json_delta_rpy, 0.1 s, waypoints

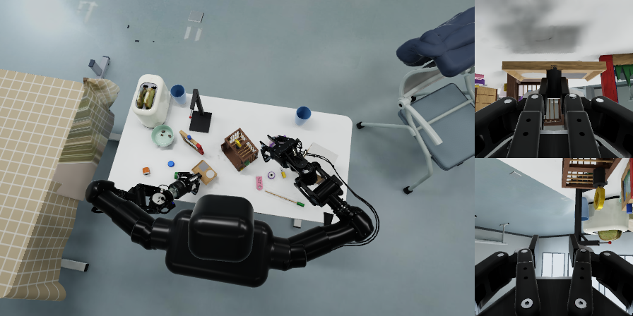R 434 -121 290, 61 59 -53, -72 70 -4, 38. L 286 170 74, 65 -48 -59, 61 79 3, 16. Camera 10 -71 1444, 28 5 -96, 14 -99 -1

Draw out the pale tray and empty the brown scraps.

{"right": {"position": {"x": 0.1, "y": 0.0, "z": 0.1}, "rotation": {"roll": -0.1, "pitch": 0.3, "yaw": 0.0}}, "left": {"position": {"x": -13.4, "y": -18.6, "z": -30.9}, "rotation": {"roll": -0.2, "pitch": 1.9, "yaw": 0.8}, "grip": 0.02}}
